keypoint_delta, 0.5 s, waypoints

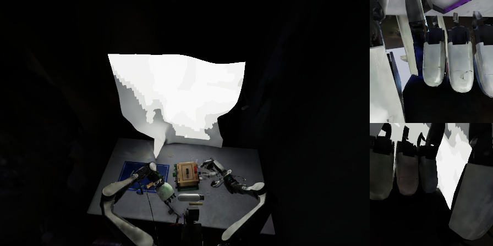R 127 1086 483, -95 -29 -9, 9 3 -100, 37, tips 43 104 70, 46 41 77, 26 76 6, 41 75 -7, 54 72 -21. L -136 1151 328, -42 84 -34, 72 8 -69, 25, tips 45 -96 68, 45 -45 70, 25 -71 7, 30 -78 -18, 50 -69 -22. Camera 1209, 0 77 64, 100 -1 0

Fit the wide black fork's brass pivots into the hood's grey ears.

R500500500500500505501501494t500500500i500500500 L531501496501500496495499503t500501500i500499500r500500500
